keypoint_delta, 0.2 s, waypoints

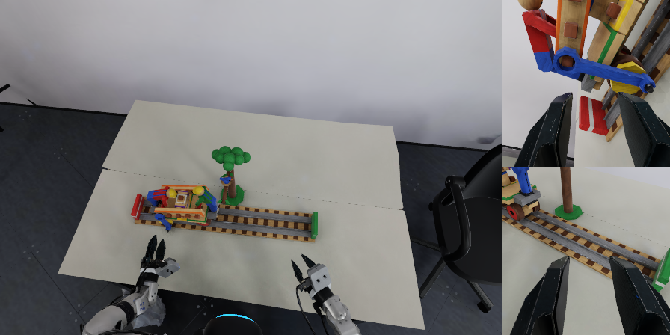R 150 908 207, -46 27 85, 88 0 48, 30. L -280 981 285, 7 5 100, 38 92 -7, 34. Camera 1073, 1 87 49, 100 -1 0

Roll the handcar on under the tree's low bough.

R500500500504500502496500498 L475512517488494501511497498
